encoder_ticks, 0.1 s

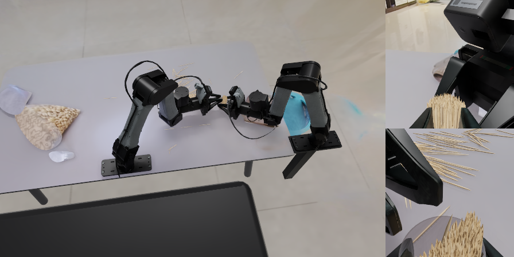R joints 60 120 27 78 8 2, 236 -40 35, 60 76 -27, 79 -62 0, 41. L joints -51 127 40 84 30 0, 231 -17 76, 16 -99 -5, -99 -16 2, 19. Camera -468 199 1037, 50 -7 -86, -14 -99 0
2726,3418,2353,2936,2136,2068,41,1470,3491,2499,3005,2386,2054,19

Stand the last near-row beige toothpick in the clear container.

2725,3423,2353,2947,2135,2067,66,1494,3364,2442,2883,2407,2083,20
